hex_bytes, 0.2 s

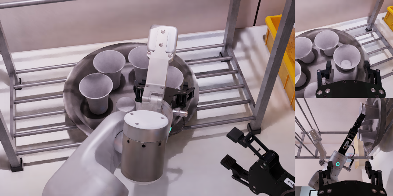R 133 598 381, -71 0 70, 0 100 0, 69. L 32 644 552, 14 50 85, 99 0 -16, 68. Camera 782, 0 78 63, 100 0 0

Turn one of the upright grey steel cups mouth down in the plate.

80F80380380880A8070008048047FE800800800000
